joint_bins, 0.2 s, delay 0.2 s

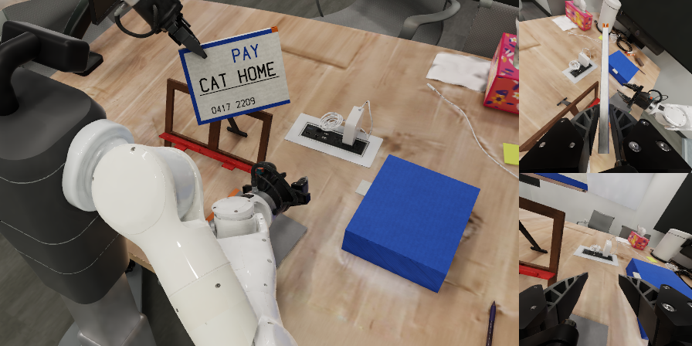R joints 47 37 -95 -134 30 13 -37, 363 -261 137, 93 -3 -36, 7 -96 26, 50. L joints -5 -41 -11 -108 -140 59 28, 407 -14 363, 16 -65 -74, -73 -58 36, 12. Camera -346 -552 1009, 59 31 -74, 47 -88 0

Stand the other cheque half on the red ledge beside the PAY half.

149 139 125 125 156 165 121 177 139 122 132 150 181 101 54 0
